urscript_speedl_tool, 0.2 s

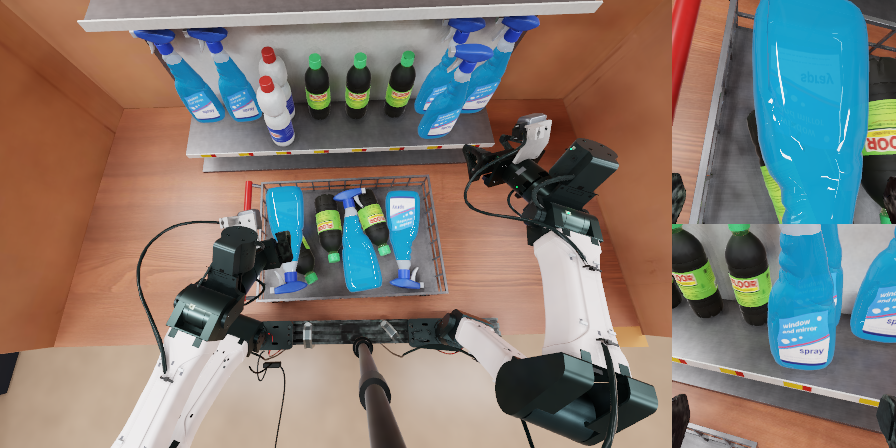R 318 501 335, -31 37 88, 95 8 30, 92. L -167 608 156, 10 75 66, 97 -22 10, 93. Camera 792, -1 95 30, 100 1 0

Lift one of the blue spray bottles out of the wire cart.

speedl(in_tool([-0.024, -0.032, -0.107, -0.13, -0.25, 0.02]), a=5) # right
rq_move(1) # right
speedl(in_tool([-0.020, 0.035, -0.001, 0.14, -0.39, 0.07]), a=5) # left
rq_move(0) # left
